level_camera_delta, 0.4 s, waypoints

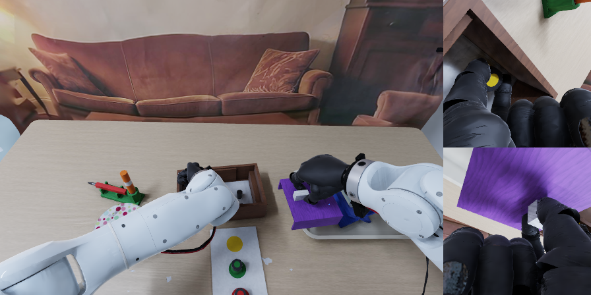R 186 517 333, -49 86 -14, 15 -7 -99, 12, tips 14 -136 185, 8 -159 187, -6 -136 119, 4 -134 105, 26 -135 103. L -107 655 414, -26 95 -15, -14 12 98, 22, tips 18 135 190, 20 170 187, -1 143 106, 14 142 90, 39 133 86. Camera 686, -1 73 69, 100 1 0

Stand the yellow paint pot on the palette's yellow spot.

R500500500500500500488t499501501 L500491497499500500478l500500500
